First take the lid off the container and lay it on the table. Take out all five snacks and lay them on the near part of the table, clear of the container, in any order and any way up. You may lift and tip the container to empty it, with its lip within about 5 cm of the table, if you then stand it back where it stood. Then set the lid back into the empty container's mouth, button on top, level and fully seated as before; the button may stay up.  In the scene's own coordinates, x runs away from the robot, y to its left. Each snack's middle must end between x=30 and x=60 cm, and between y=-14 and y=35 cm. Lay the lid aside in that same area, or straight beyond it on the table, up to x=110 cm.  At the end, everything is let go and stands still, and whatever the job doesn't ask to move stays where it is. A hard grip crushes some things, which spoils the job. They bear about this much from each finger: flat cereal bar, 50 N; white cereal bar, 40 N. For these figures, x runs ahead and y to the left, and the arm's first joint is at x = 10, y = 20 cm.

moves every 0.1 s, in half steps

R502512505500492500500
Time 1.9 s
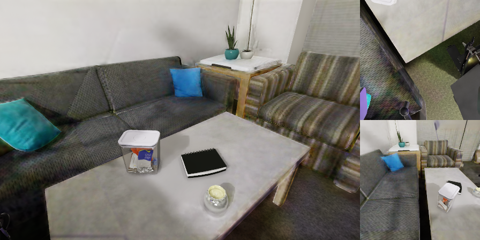C528 R421421362498600500512500401085

R507522510500486500500
R512546521500472500500
R517568527500458500500
R523598540500442500500
R529620548501426502500
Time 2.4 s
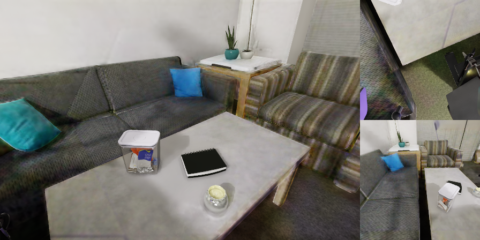C528 R424428365498600500528500404085

R534644559501412502500
R537660567501402502500
R540672572501396502500
R540678574500392500500
R539682575500390500500
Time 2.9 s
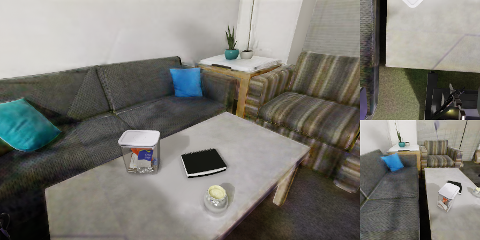C528 R430450376499600500571501429085

R539682575500390500500
R539682575498388501500
R540682574498388501500
R540684574498388501500
R540684574498388501500
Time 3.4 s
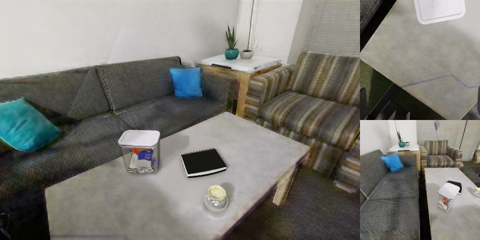C528 R438477387499600499598500480085

R540684574501390502500
R540682574501390502500
R543680575501390502500
R543680575500388500500
R544680577500388500500
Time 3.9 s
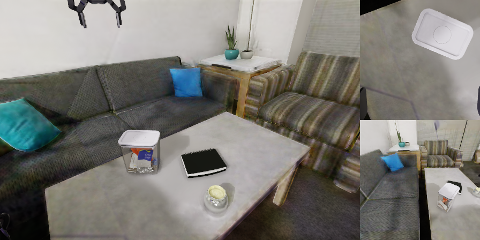C528 R444504399499600499593501537085

R544680577500388500500
R544680577500388500500
R543680575500388500500
R540672572500394500500
R538664568500400500500
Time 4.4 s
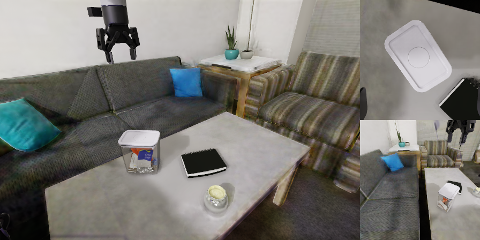C528 R452530411500600500558500582085

R532644560500412500500
R528626551500424500500
R520598539501440502500
R516576530501454502500
R508552518501470502500
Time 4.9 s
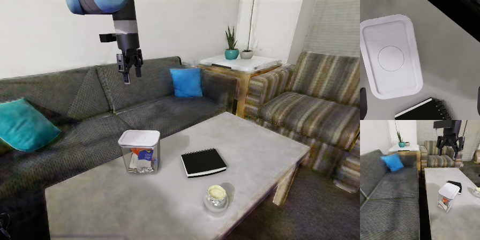C528 R456547418500600500524500597085

R503532512500482500500
R500520504500490500500
R498512501
R497508499
R497506499
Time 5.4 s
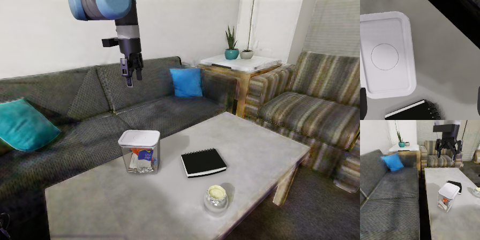C528 R457550419500600501518499598085

R497504497
R497504499
R497502499
R497502499
hold
R497502499
R497502497
R497502497
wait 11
R502514495500500500460
R503530488500498500460
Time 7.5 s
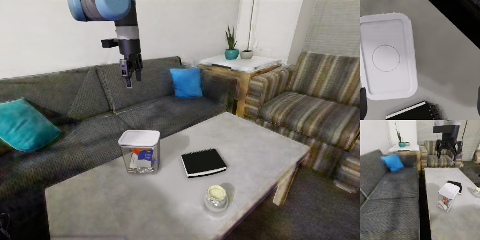C528 R456551419500600500517500598085

R505560473500496500460
R506586460500494500490
R509618443500492500460
R510644431500490500460
R512656426500490500460
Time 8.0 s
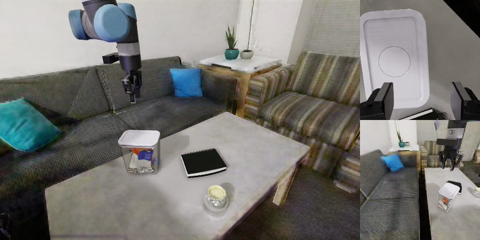C528 R457565412500600500514500599042

R512660426500488500460
R511646438500490500462
R510634449500492500475
R508618465500496500488
R508608479500498500494
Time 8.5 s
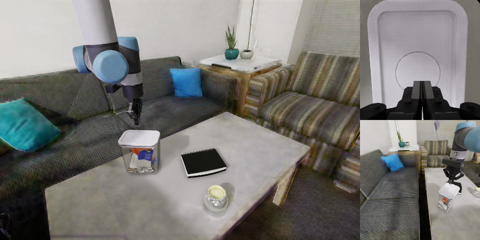C528 R457587404499600500509500600002

R508590488
R508574494
R508550498
R506530499
R507516501
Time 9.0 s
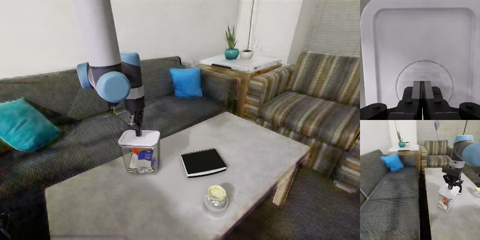C528 R457597402499600499509501600001

R507506501
R507502501
R507500501
R507500501
R507500501
R507500501
R504500500
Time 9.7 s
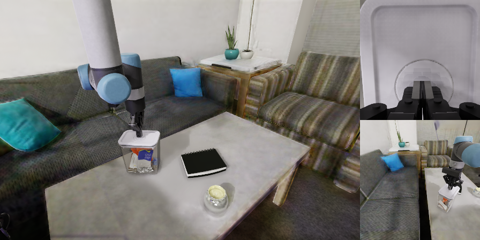C528 R458597402499600500509500600001

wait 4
R498500501
R498504501
R498506501
R498506501
R500508500
R500508500
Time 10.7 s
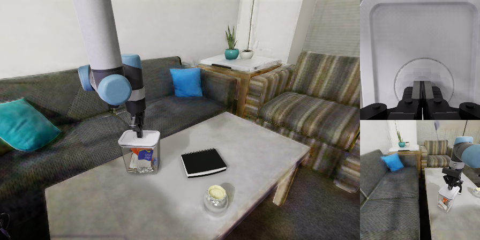C528 R458598402499600500509500600001

R500508500
R500508500
R500508500
R498508501
R498508501
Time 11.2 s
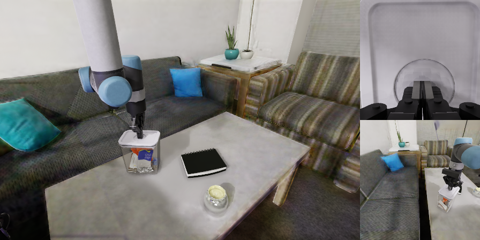C528 R458599402500600500509500600001

R500500500
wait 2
R500498500
hold
R500480500
R500462500
R500456500
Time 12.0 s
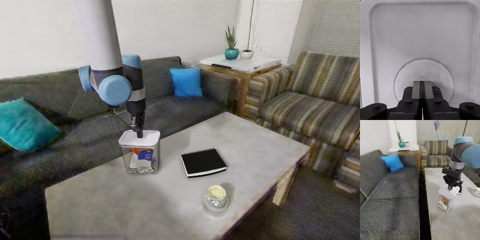C528 R459598402500600500509500600001

R500456500
R500464500500500500540
R500474500500500500540
R500482500500500500540
R501486502500500500540
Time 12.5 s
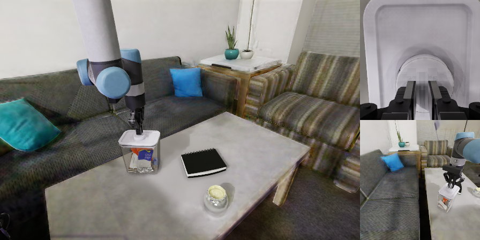C528 R458594402499600500509500600018

R501490502500500500540
R501492502500500500538
R501494502500500500524
R501496502500500500522
R501498502500500500515
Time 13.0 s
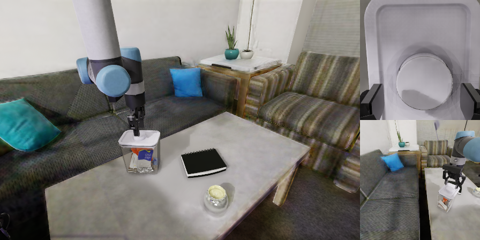C528 R459593402499600500509500600061

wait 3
R498510501
R498522501501498497500
R496534502
R496546500
R496544500
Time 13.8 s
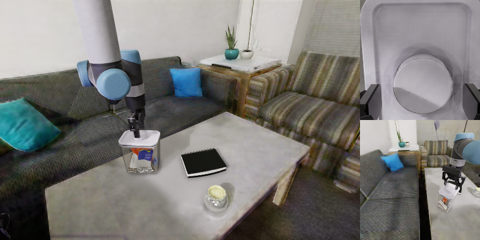C528 R459595403500600500508500600063

R495542498
R495530498
R497522497
R497514497500498500460
R497510497501498502460
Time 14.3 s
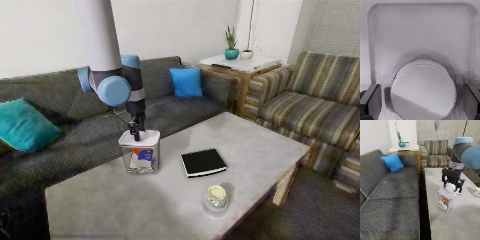C528 R458599403501600500508500600063

R497508497501498502460
R497508497
R497508497500500500460
R497508497500500500460
R497506497500500500460
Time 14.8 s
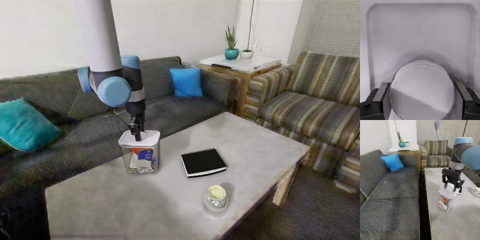C528 R458599403500600500507500600047

R497506497500500500460
R497506499
R497506499
R497504499
R497504497
R497490499
R500474500
R500454500
R503436501
R503426501
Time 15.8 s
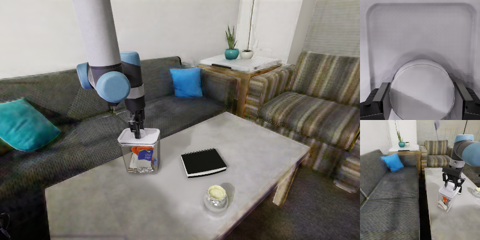C528 R458595403500600500507500600047

R501420502
R501438502
R500456500
R500474500
R500486500
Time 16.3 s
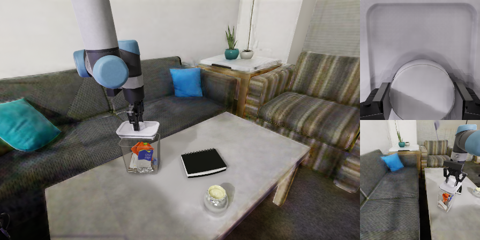C528 R458587403500600500507500600047

R500492500
R500494500
hold
hold
hold
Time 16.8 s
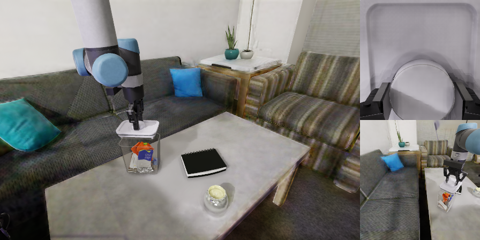C528 R458586403500600500507500600047

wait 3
R511500515500496500490
R522500529500492500490
R544498557500482500490
R562496582500474500490
R584492611500464500490
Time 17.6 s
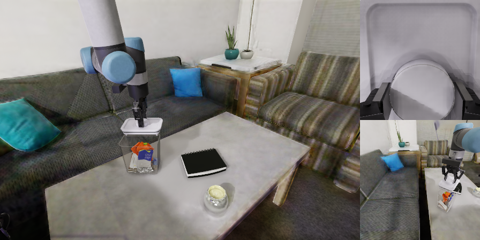C528 R463585409501600501501499600047

R601492634498456501490
R611492647498450501490
R615492656498448501490
R606502645498452501490
R595514630498456501490
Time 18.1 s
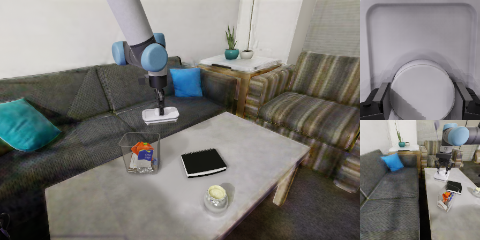C528 R480584430501600500477500597047

R571544597498468501490
R549572568498478501490
R527598540500488500490
R514616520501494502490
R504642509
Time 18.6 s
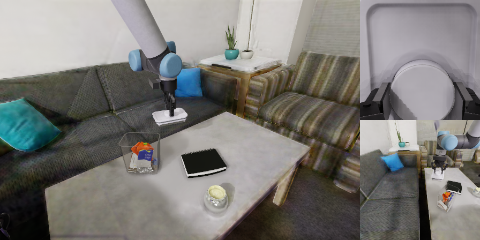C528 R488593440501600500467500594047

R499662503
R496670500
R495670498
R494650496
R494628496
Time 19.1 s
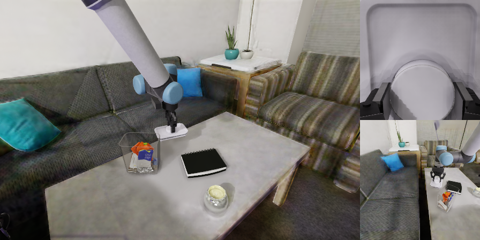C528 R488616441500600501466499594047

R494604496
R494584496
R494568496
R494556496
R494540496
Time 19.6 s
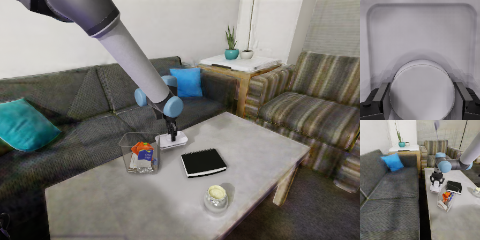C528 R488628441500600501466499594047

R494528496
R494520496498500501517
R496514495498500501517
R496512495498500501517
R494510496498500501517
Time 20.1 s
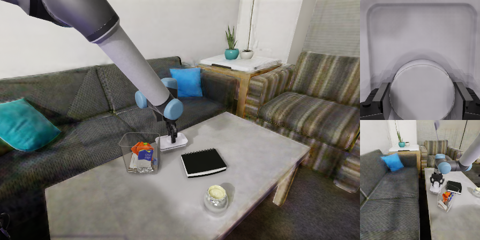C528 R488629441500600500466500594054

R494508496498500501516
R494508496
R494510496
R494508496
R494508496
R494510496
R494510496
R494510496
R494510496
R492508497
R494508496
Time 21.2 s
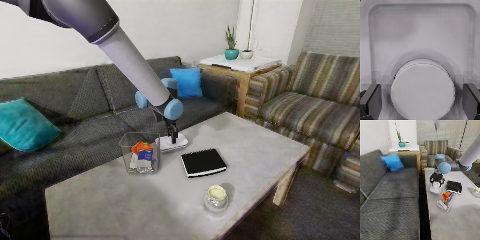C528 R488630441500600500466500594063

R495506498
R497504497
R497504499
R497502499
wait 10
R499482498
R499462498
R500418500
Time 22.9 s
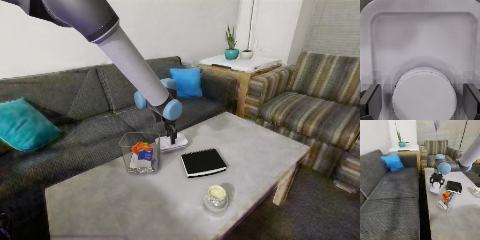C528 R487629440499600499466500594063

R503380503
R506338504
R506308504
R498288495
R488278483
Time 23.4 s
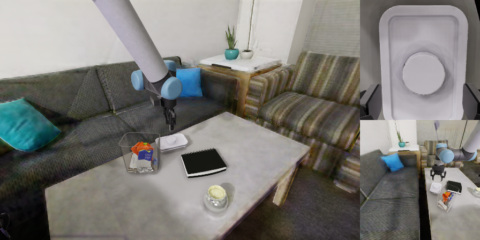C528 R486607440499600499466501594063

R467286456502508499500
R448298434501518497500
R423326403501532497500
R406352380501544497500
R391384363502550499500
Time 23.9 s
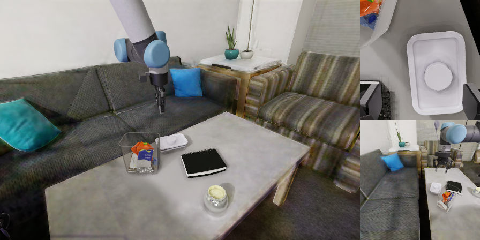C528 R477580428499600499477501597063

R381406350502552499500
R383426355502548499500
R389438364502544499500
R411452391501536497500
R431460413501530497500
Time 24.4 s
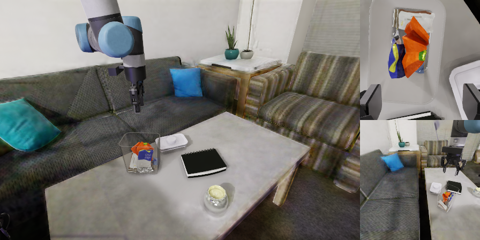C528 R459571407499600499501501600063

R457472445501520497500
R479480468502512499500
R493486484502506499500
R502488495
R504490500
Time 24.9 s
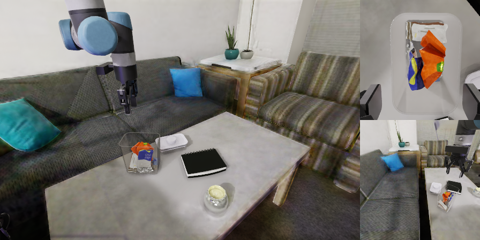C528 R454569402499600499507501600063

R507490501
R508492503
R508492503
R508492503
R508492503
R508492503
R508492503
R506494504
R503496503
hold
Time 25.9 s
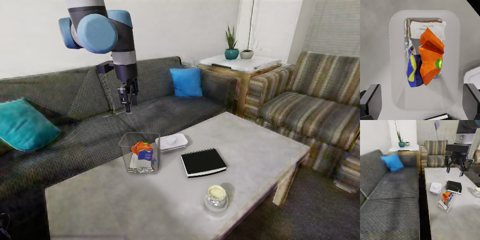C528 R455567402500600500508500600063

hold
hold
hold
R498512496499500494469
R497520493500500487469
R493540485500502476469
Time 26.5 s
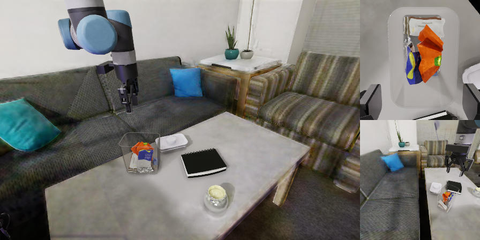C528 R455568402502600500508499600058

R490558478499502465490
R486580469500502452479
R483596462499502441493
R479610455500502432500
R478620451499502426500
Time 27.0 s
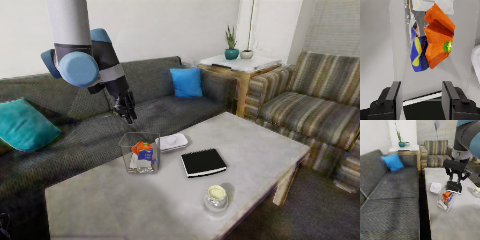C528 R454579398528596500508497600032

R478616451499502426500
R478608453499504430500
R480602461499502445500
R481598467499502459500
R482598475499502474500
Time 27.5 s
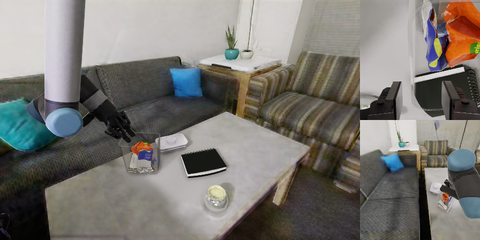C528 R452595392557582500508495600032

R485600482500502485500
R488586488500502491500
R490574492
R492552493
R493534494
